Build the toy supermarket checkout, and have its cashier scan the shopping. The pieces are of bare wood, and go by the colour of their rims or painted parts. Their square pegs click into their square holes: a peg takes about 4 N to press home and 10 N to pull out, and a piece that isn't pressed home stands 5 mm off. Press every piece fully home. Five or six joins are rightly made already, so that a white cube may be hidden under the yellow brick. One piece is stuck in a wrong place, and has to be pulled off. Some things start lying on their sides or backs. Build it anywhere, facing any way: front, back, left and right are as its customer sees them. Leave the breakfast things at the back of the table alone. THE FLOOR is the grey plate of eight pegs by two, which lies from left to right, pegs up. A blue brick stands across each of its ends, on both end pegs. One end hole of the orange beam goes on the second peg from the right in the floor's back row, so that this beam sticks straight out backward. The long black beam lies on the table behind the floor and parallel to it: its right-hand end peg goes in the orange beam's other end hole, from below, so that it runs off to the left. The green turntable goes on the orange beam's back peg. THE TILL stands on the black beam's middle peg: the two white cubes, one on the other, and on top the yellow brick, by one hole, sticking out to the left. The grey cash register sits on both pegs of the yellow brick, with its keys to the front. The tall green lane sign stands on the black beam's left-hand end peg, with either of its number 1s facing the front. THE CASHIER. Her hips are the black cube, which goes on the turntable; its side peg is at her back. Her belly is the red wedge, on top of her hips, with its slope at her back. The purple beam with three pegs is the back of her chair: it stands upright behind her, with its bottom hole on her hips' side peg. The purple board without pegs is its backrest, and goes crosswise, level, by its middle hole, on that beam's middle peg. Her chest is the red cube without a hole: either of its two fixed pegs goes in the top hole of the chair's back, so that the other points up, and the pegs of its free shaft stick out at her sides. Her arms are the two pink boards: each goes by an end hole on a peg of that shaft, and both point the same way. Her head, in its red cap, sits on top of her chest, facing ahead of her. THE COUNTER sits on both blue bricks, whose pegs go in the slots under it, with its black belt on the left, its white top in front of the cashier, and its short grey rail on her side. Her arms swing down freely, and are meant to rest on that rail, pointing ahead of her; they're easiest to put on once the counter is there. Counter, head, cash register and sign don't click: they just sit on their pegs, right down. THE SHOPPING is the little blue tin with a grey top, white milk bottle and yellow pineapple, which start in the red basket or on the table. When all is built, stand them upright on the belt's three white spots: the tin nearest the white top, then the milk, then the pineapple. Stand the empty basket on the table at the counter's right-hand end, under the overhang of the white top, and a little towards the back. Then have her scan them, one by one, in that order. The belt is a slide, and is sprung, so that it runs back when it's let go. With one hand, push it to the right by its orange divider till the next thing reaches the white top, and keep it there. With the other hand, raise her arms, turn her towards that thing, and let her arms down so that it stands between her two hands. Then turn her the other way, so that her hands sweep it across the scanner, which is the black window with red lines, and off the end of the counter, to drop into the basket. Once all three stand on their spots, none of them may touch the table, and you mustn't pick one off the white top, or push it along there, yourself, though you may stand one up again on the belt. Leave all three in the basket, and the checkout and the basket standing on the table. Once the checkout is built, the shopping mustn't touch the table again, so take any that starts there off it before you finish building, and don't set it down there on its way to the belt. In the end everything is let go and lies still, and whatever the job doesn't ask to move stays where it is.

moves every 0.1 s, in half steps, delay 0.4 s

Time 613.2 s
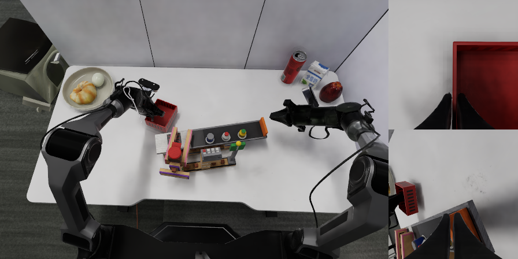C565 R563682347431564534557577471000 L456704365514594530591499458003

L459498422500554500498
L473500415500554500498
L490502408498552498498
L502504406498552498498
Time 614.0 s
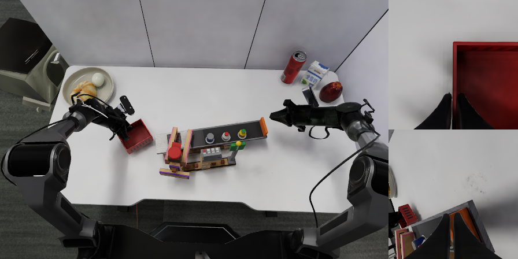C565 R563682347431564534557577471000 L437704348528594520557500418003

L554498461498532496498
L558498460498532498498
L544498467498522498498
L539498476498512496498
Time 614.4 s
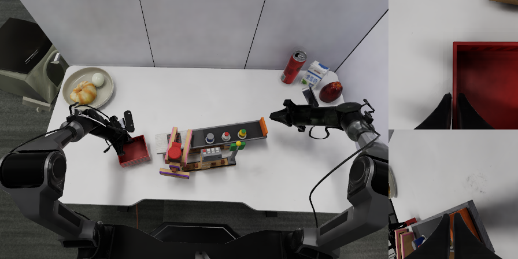C565 R563682347431564534557577471000 L439705334533594511532500405003

L535498482496506496498
L535498486
L531498490
L530498492
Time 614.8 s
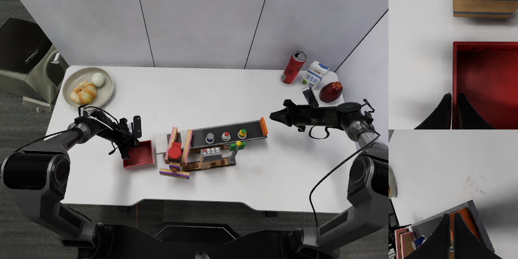C565 R563682347431564534557577471000 L445705331534594507519500402003

L528498494
L528498496
L526498498
L520500499
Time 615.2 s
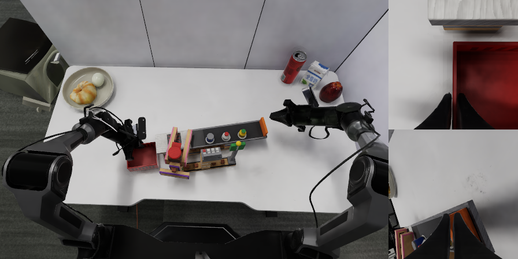C565 R563682347431564534557577471000 L449705330535594505517499401003

L514500497
L510500497
L510500497
L510498497
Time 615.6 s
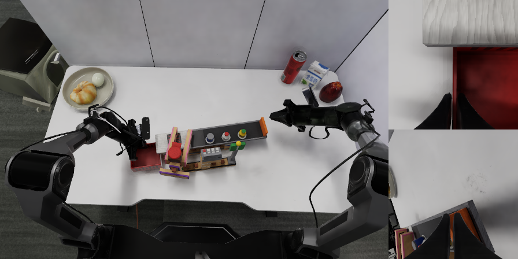C565 R563682347431564534557577471000 L452705329535594505517499401003

L510498497
L508498498
L506500498
hold
hold
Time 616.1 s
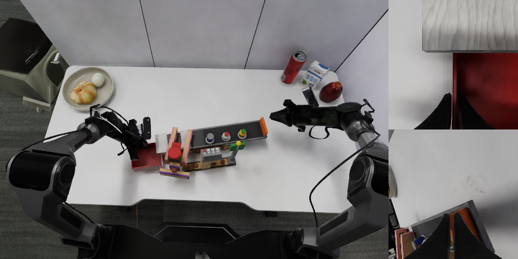C565 R563682347431564534557577471000 L453705329535594505517499401003

hold
hold
L500508500
L500516500
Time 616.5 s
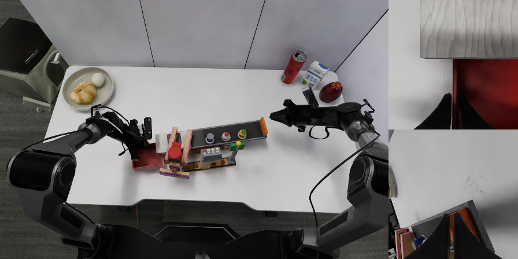C565 R563682347431564534557577471000 L454705329535593505517499401003

L500520500
L498522498
L498518496
L498516494
L498512494
L498508494
L498506492
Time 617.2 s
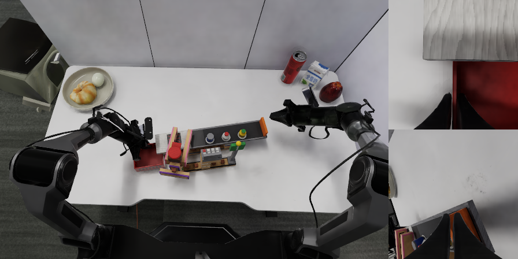C565 R563682347431564534557577471000 L454707330536593505518499402003

L498504492
L498504492500502502515
L498504492500502502515
L498504494500502502510
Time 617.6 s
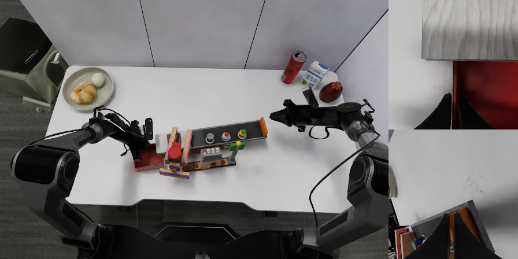C565 R563682347431564534557577471000 L454709330536593505518499402003

hold
hold
hold
L494486500
L488472501
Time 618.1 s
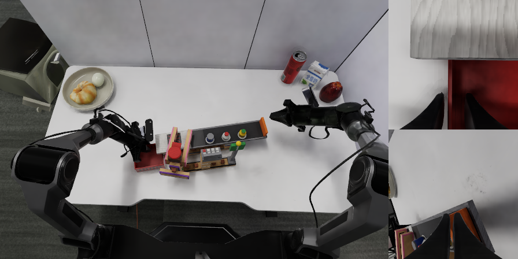C565 R563682347431564534557577471000 L454709329536593504518498402017

L478450501
L474432498
L494424504496490498500
L519420513494484498500
L531428516492480498500
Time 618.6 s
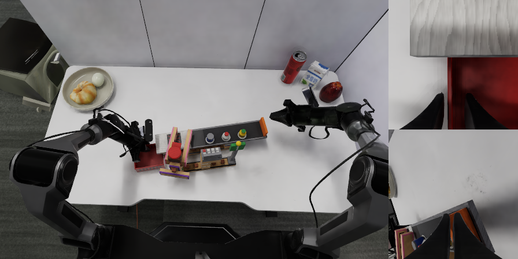C565 R563682347431564534557577471000 L454707329535594505516500401017

L539436514488472501500
L543444511484464505500
L543450511482458507507
L541454512482454507507
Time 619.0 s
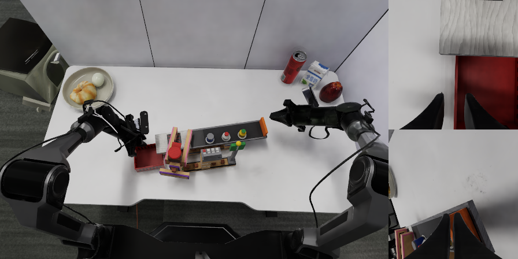C565 R563682347431564534557577471000 L454696331535593506521499402017

L537460510485454509505
L535468508485452509500
L532472506487452511500
L532474506489452511500
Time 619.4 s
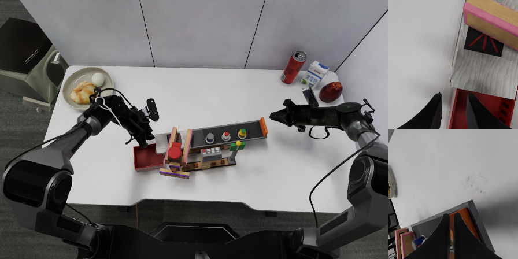C565 R563682347431564534557577471000 L461687334532595507539493408022

L532476506493452508505
L530478506493450508505
L530478504494450508500
L528480504494450508500
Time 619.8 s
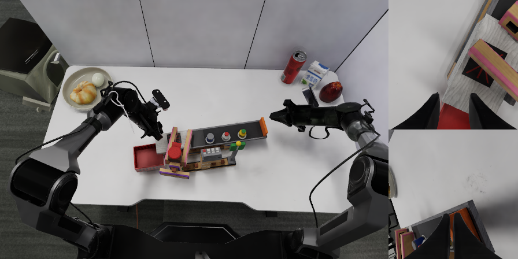C565 R563682347431564534557577471000 L468681335526596508562490422025

L528482502496450508500
L526484500498450508500
L524490499498450508500
L522494497498450508500
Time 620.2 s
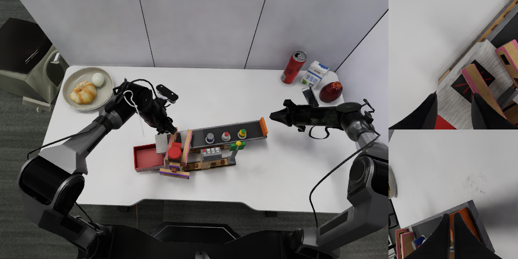C565 R563682347431564534557577471000 L475677336519598511580491441029

L512502493498460508500
L504508492498472508500
L498512492496480508500
L494514492496484508500
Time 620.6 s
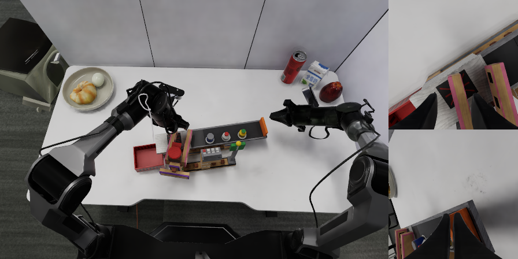C565 R563682347431564534557577471000 L480675335512598514593493464029

L493516490494484508500
L491518489494486508500
L491516491494488508500
L492510494496492506500
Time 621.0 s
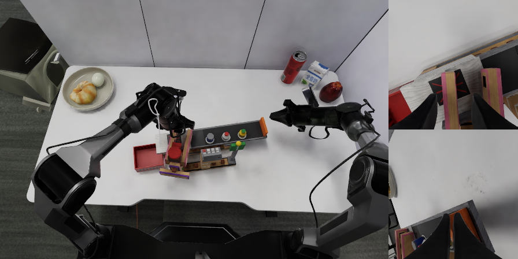C565 R563682347431564534557577471000 L482676334507599515598496479029

L494506498498496504500
L494504498
L494504498
L494504500
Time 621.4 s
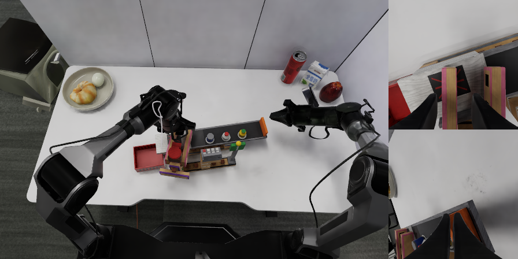C565 R563682347431564534557577471000 L482678333504599513599498485029

L496502500
L496502500
hold
hold
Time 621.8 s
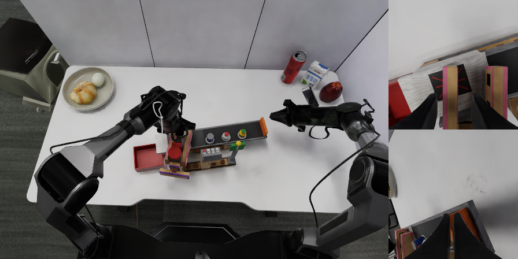C565 R563682347431564534557577471000 L482678332503599513599499486029

hold
hold
R494508500500500500508 L498510502
R490516501 L496518502
